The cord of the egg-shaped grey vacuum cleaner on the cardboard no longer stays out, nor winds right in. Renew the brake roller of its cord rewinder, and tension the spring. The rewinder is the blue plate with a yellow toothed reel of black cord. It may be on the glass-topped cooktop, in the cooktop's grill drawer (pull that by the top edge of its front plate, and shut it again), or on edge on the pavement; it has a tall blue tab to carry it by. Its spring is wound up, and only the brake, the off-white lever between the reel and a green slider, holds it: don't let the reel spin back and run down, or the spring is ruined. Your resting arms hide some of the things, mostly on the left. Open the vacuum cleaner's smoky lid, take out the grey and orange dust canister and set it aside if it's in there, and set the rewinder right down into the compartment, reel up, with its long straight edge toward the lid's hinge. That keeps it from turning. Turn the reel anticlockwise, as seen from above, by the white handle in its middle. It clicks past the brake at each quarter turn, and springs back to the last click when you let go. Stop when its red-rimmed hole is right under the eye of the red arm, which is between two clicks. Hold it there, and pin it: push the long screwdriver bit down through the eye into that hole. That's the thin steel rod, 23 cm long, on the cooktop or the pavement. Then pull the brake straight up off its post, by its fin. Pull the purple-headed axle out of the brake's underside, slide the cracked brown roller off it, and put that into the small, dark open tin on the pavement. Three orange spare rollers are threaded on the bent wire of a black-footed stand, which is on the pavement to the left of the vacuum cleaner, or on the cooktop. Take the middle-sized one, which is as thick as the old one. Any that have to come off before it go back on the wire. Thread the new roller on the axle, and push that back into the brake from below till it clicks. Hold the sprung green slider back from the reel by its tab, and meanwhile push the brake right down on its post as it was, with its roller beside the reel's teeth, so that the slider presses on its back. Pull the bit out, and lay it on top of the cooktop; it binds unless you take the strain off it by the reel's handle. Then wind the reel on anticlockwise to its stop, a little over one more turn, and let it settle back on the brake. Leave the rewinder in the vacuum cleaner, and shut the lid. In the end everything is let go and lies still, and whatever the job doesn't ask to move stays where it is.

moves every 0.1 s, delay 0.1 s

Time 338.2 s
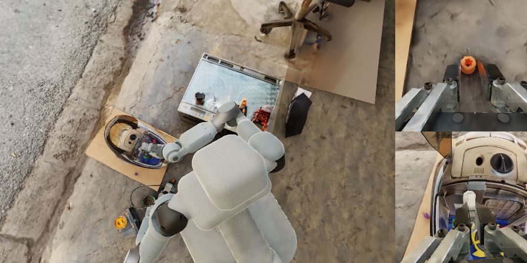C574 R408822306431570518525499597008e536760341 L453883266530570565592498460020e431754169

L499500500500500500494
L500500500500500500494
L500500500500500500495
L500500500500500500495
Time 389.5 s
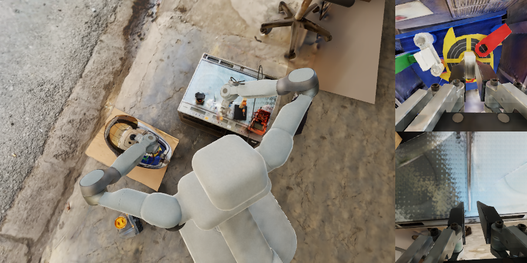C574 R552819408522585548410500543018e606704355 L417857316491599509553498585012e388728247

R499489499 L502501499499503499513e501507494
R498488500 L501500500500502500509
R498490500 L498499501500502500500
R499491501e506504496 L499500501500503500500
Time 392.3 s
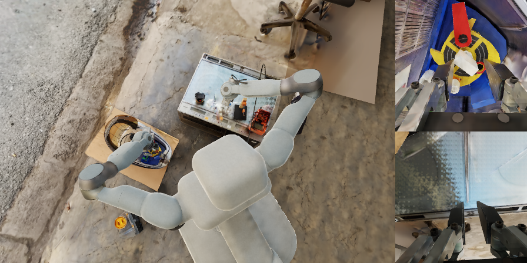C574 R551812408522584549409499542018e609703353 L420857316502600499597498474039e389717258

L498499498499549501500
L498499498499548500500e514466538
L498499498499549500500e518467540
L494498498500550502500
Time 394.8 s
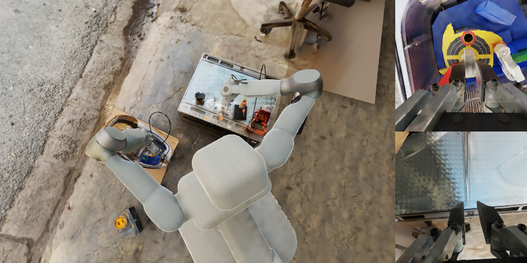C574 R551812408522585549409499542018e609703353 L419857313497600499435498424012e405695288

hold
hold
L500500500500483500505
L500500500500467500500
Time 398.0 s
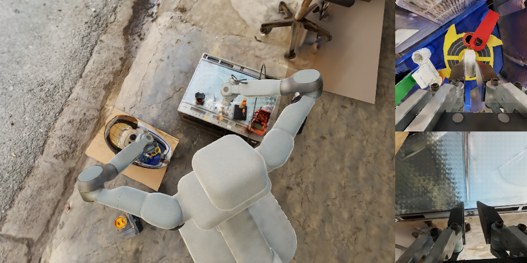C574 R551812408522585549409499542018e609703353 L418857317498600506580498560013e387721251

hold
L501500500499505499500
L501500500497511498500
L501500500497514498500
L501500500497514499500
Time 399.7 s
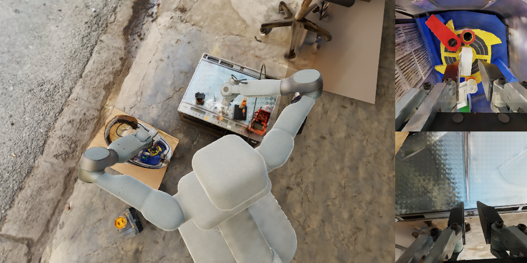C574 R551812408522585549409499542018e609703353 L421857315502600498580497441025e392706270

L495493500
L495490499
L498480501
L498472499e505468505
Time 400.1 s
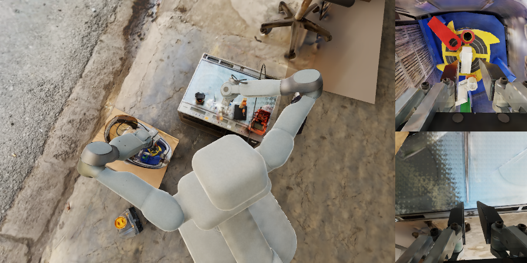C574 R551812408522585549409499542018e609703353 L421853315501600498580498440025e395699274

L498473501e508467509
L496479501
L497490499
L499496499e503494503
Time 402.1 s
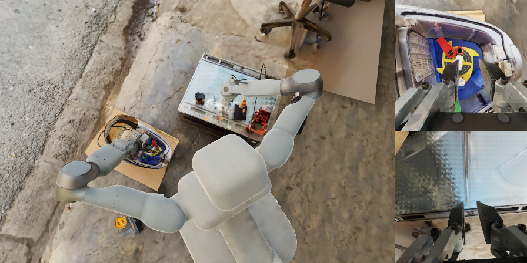C574 R551812408522585549409499542018e609703353 L422832316536590524584480449025e385688248

L496480499512493487500
L495480497513493487500
L494480496513493488500e495515452
L493480495513492489500e498516452
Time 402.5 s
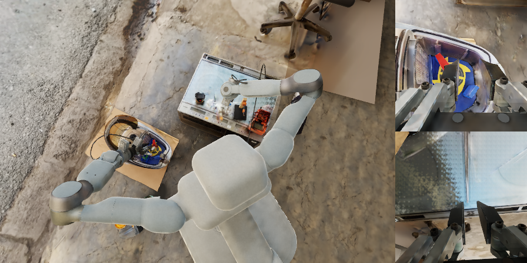C574 R551812408522585549409499542018e609703353 L421823316549575544584474453025e383692230

L494478496514492489500
L493477494515492489500
L491476493515492490500
L489475490515491492507
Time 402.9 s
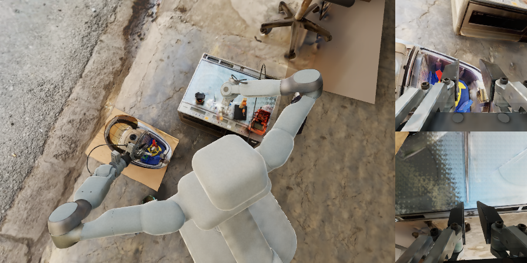C574 R551812408522585549409499542018e609703353 L418812314553555565585470456025e383697213

L487473490515491493507
L487469487515491495533
L484466487516490497530e516510453
L480461484517490499524
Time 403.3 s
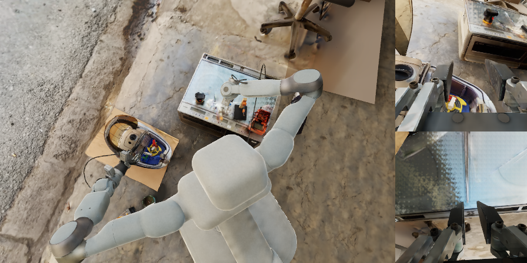C574 R551812408522585549409499542018e609703353 L412798310546534582588474461055e389701195

L477459481516490502509
L471457481513491505500
L468453483511492508500
L460453487507493510500
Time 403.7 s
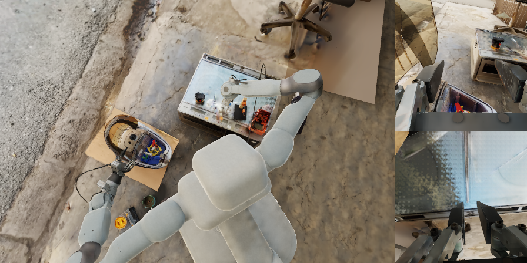C574 R551812408522585549409499542018e609703353 L401782301533520592594487469063e401706174

L458455489503495511500e531503468
L461464498500497510500e514497487
L469478504498498507500
L475486506497499506500
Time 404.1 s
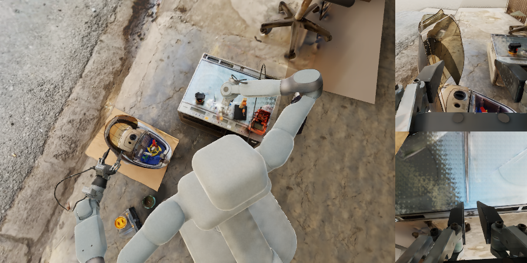C574 R551812408522585549409499542018e609703353 L386768300526523594596499474063e410707164

L480490504497500505500
L487492503499500503500
L490496505499500502500
L491499507498500502500
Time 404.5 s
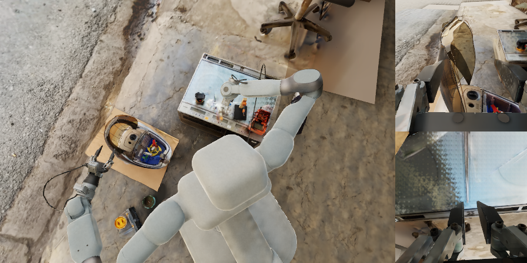C574 R551812408522585549409499542018e609703353 L380765302525527593596502474063e409707165

L491498508498500502500
L492499506498499502500
L493499505
L494499505499500502500
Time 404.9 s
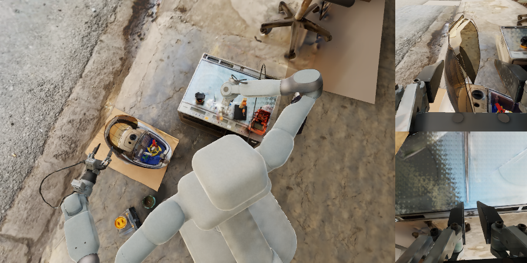C574 R551812408522585549409499542018e609703353 L378765305524530593597503474063e407707167

L493499506498500502500
L493499505
L495499503
L497500501
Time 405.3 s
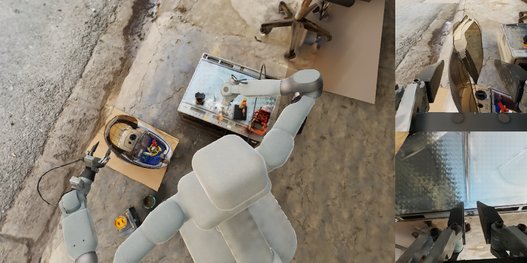C574 R551812408522585549409499542018e609703353 L377765307524532592596505474063e406707168

L498500500
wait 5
L500502505
L501503510
L506506519
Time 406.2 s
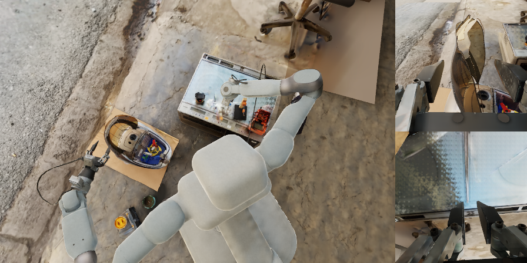C574 R551812408522585549409499542018e609703353 L376765310523532592597505475063e403706171

L507509526
L512510525500501501500
L513511521500501502500
L525509505501503506487
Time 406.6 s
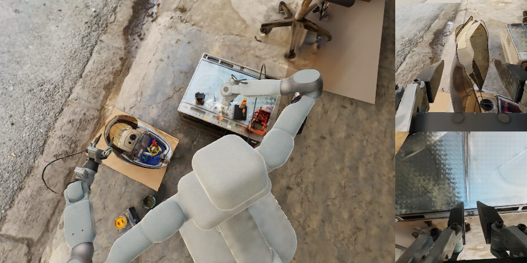C574 R551812408522585549409499542018e609703353 L378768319522532592597507475063e400705175

L534506490503504511487
L526504489502502507490
L529506489502503506500
L533508486503503510500
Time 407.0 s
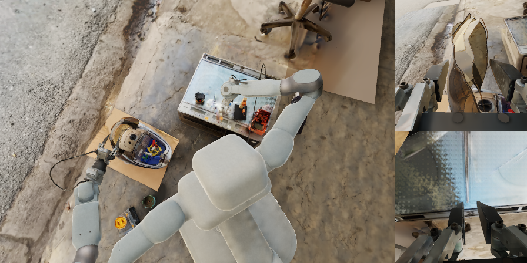C574 R551812408522585549409499542018e609703353 L388770316520531593593522472051e403705171

L535509484503503509500e512493486
L536511485502503510500e509491490
L536514484502504511500
L534513485503504509500
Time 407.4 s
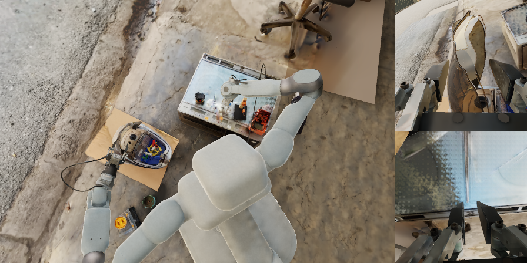C574 R551812408522585549409499542018e609703353 L400773311518530594587540470051e407704167

L532515485503503509500
L532518485503503511500
L531518486502503509500
L529520486502502509500
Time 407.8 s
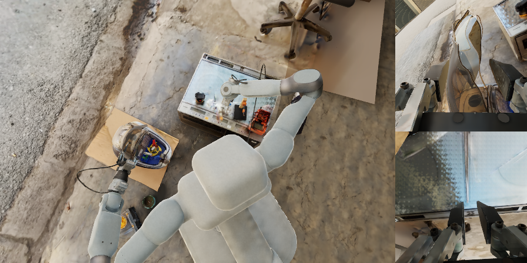C574 R551812408522585549409499542018e609703353 L412780305517528594578555469051e408703165

L528523486503502511500
L526523487503503509500
L525525488503503509500e482499519
L523529488502502511500e473498530
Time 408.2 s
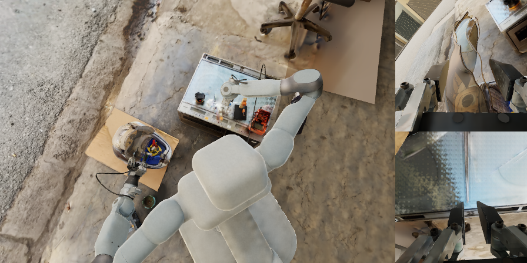C574 R551812408522585549409499542018e609703353 L422789301515525596564571472051e402703172

L523529487501503509500
L521531487501503510500
L519534488502503512500
L521533488501504510500
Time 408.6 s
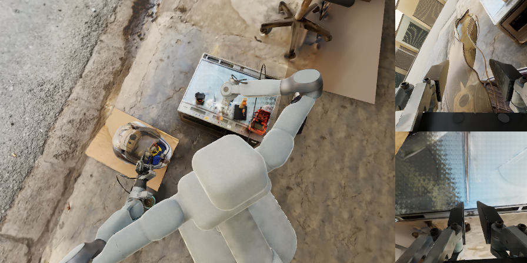C574 R551812408522585549409499542018e609703353 L428798299513521597552582475051e392705190

L520538486500504510500
L516539487501503511500
L515536490501504510500e499535527
L512535492502503510500e504536515
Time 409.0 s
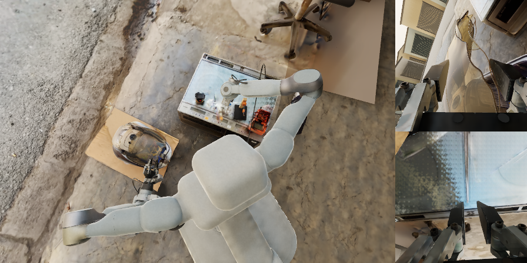C574 R551812408522585549409499542018e609703353 L434812295514521597537589475051e384716216

L508536494503502512500
L508535494502502511500
L505535494502503511500
L503537496503503512500e512534498
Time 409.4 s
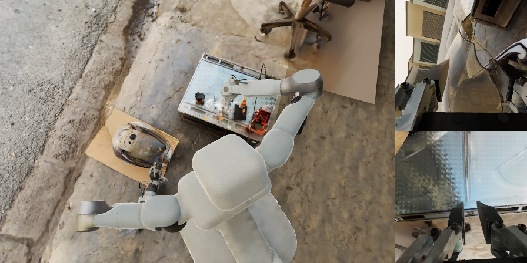C574 R551812408522585549409499542018e609703353 L437827294514518597519596479051e387731221

L502532497502502510500e512528489
L498530497502501510500
L498530499503502510500
L498527499502502509500
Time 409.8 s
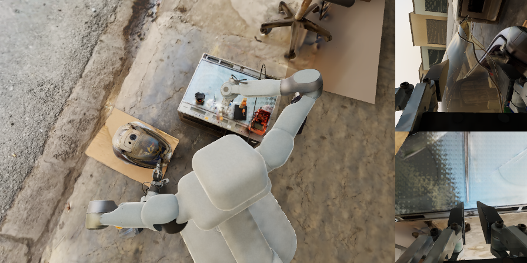C574 R551812408522585549409499542018e609703353 L437837294514516598506598483051e391740221

L498522498501501507500e510516488
L497510487500501503507e505506476
L493502476500499501507
L492495467499499500506
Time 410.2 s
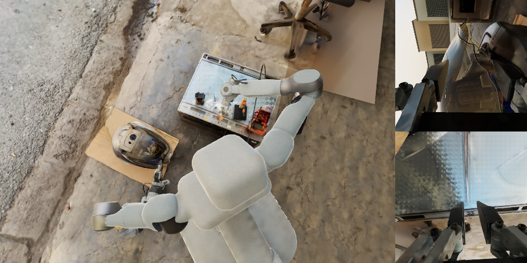C574 R551812408522585549409499542018e609703353 L436842290515516598499599484056e393744217

L495491467
L496491469e499487472
L499493474e501490472
L496497484
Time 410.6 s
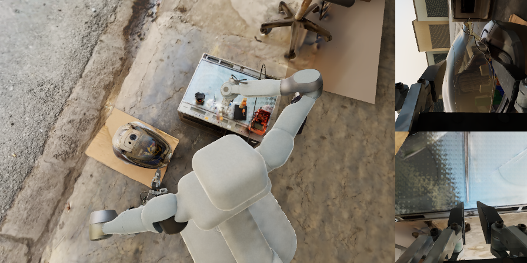C574 R551812408522585549409499542018e609703353 L434838278515516598499599484058e392739208

L498488483
L497477476
L497484481e498482481
L501495494e501493488
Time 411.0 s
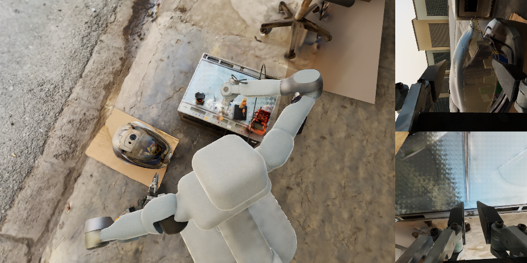C574 R551812408522585549409499542018e609703353 L433832271515516597499599484058e392735204

hold
L501501498
L501501498
L501501498
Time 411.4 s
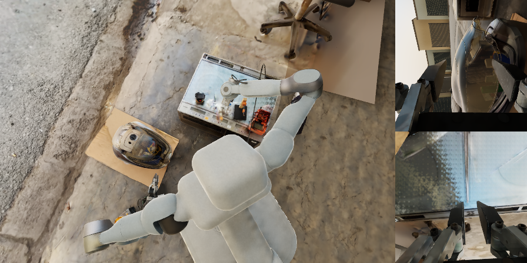C574 R551812408522585549409499542018e609703353 L433832271515516598500599484058e392734201

hold
hold
hold
hold
hold
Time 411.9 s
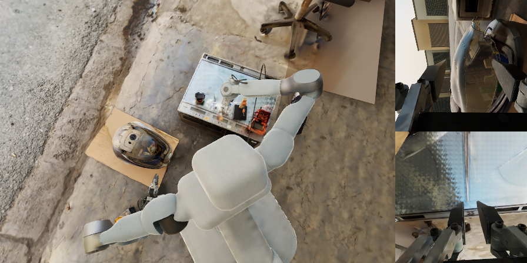C574 R551812408522585549409499542018e609703353 L433832271515516598500599483058e392734201

hold
hold
hold
hold
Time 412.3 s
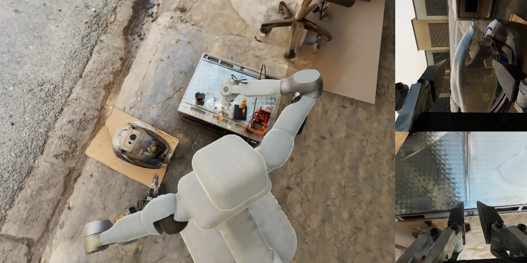C574 R551812408522585549409499542018e609703353 L433832271515516598500599483058e392734201

hold
hold
hold
hold
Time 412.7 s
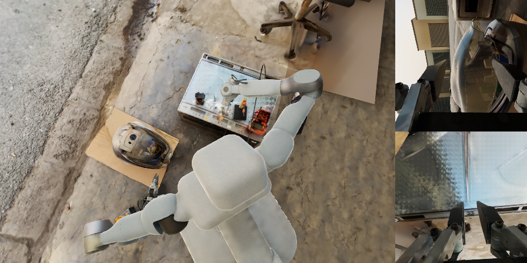C574 R551812408522585549409499542018e609703353 L433832271515516598500599483058e392734201

done
